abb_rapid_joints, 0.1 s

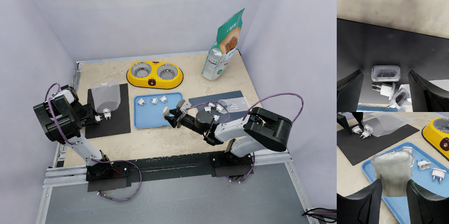R joints 55 77 12 65 1 -1, 213 -10 144, 59 80 -1, 80 -59 1, 34. L joints 24 104 64 -50 1 -82, 296 392 23, 1 -1 -100, 96 28 1, 64. Camera -190 12 889, 49 -3 -87, -10 -99 -2
T_ROB_R: MoveAbsJ [55.4,77.4,12.1,64.8,0.9,-0.7], vmax, fine, tool0;
T_ROB_R: g_MoveTo 34.2;
T_ROB_L: MoveAbsJ [23.6,103.6,63.9,-49.7,1.3,-82.4], vmax, fine, tool0;
T_ROB_L: g_MoveTo 63.6;

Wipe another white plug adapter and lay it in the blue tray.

T_ROB_R: g_MoveTo 0.0;
T_ROB_L: MoveAbsJ [23.4,104.5,64.1,-49.6,1.1,-82.7], vmax, fine, tool0;
T_ROB_L: g_MoveTo 63.1;
